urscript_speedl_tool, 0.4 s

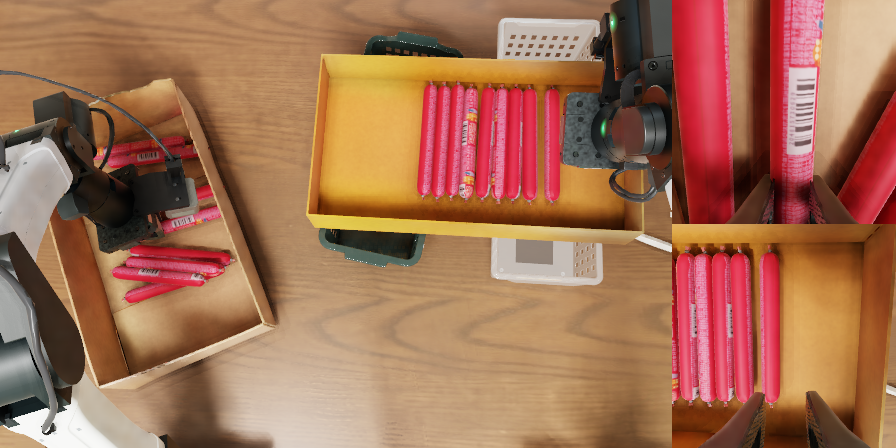R 208 663 237, 0 95 31, 100 2 -6, 21. L -325 853 188, 20 97 -10, 28 -16 -95, 16. Camera 875, -9 97 22, 100 9 0

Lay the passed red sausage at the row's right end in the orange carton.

speedl(in_tool([0.017, -0.041, -0.049, 0.24, -0.02, 0.06]), a=5) # right
rq_move(201) # right
speedl(in_tool([0.012, 0.010, -0.086, 0.16, 0.01, 0.03]), a=5) # left
rq_move(229) # left
